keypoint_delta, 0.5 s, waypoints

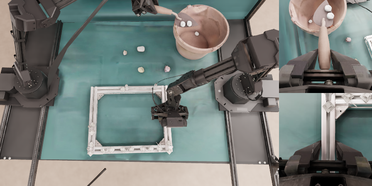R 135 873 133, 1 85 -52, -100 0 -2, 30. L 76 643 565, 67 73 -13, -22 3 -98, 26. Camera 895, 1 95 31, 100 -1 0

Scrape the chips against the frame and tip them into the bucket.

R500500500470500499530500500 L546504507499512557508484525
